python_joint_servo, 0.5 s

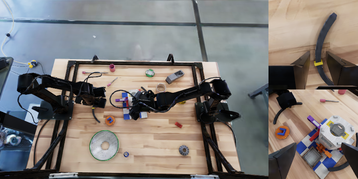R joints 10 104 79 -33 26 40, 3 -5 150, 36 52 -78, 79 -61 -4, 79. L joints 13 82 33 -41 0 -67, 39 273 16, 0 0 -100, -17 -98 0, 27. Camera -314 6 1024, 42 0 -91, 1 -100 1
right.servo_j([0.168, 1.818, 1.374, -0.583, 0.455, 0.699])
right.gripper.move(0.079)
left.servo_j([0.231, 1.430, 0.582, -0.715, -0.007, -1.177])
left.gripper.move(0.027)

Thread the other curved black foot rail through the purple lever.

right.servo_j([0.177, 1.906, 1.532, -0.672, 0.468, 0.683])
right.gripper.move(0.080)
left.servo_j([0.231, 1.436, 0.578, -0.706, -0.007, -1.177])
left.gripper.move(0.028)
